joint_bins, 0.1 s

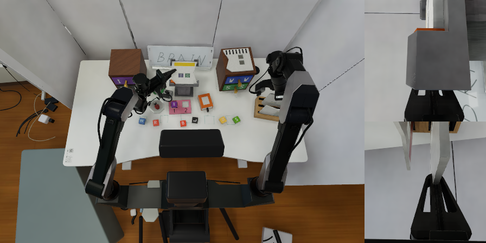R joints -5 126 -110 71 -30 -82, 368 -451 175, -11 -51 -85, 98 -21 0, 5. L joints -19 149 -75 -79 -35 92, 525 41 143, 58 -82 0, 0 0 -100, 6. Camera -10 8 983, 32 0 -95, -2 -100 0

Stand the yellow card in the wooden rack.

128 128 128 128 128 128 0 128 125 129 130 128 128 0
